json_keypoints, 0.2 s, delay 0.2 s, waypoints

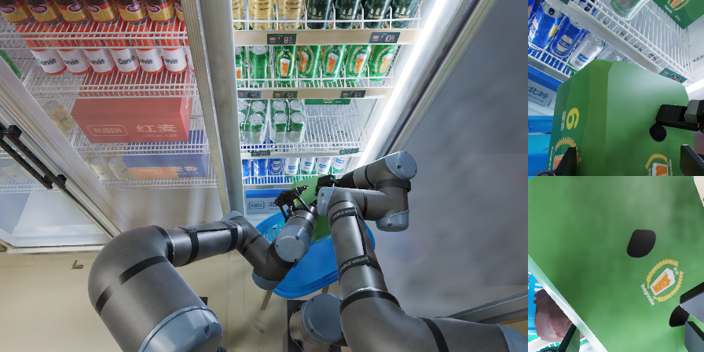R 385 -252 80, 22 42 -88, 10 89 45, 88. L 342 -194 89, 71 -28 -65, 23 -77 59, 88. Camera -135 -36 984, 54 0 -84, 3 -100 2
{"right": {"points": [358.7, -302.6, 185.4, 379.2, -299.9, 55.5, 390.5, -204.4, 103.9]}, "left": {"points": [257.2, -160.3, 166.9, 354.8, -235.5, 121.0, 329.6, -152.4, 57.4]}}

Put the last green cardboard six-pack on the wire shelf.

{"right": {"points": [393.2, -320.6, 197.9, 416.0, -317.1, 68.4, 430.5, -222.9, 118.2]}, "left": {"points": [299.6, -178.9, 183.5, 395.5, -259.3, 143.1, 376.4, -176.8, 76.7]}}
